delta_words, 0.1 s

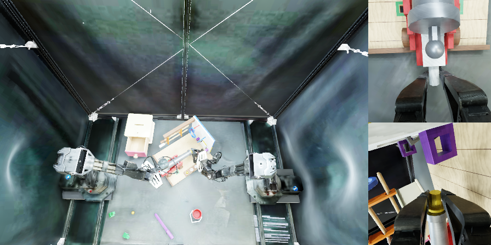R 79 1189 397, -41 46 79, 3 87 -49, 15. L -121 1201 255, 29 94 20, 59 0 -81, 13. Camera 1248, 2 90 44, 100 -2 0

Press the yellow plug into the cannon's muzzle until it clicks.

R right 5 down 4 away 2 tipnear 1 close 15 L left 21 up 1 near 15 cw 1 close 13
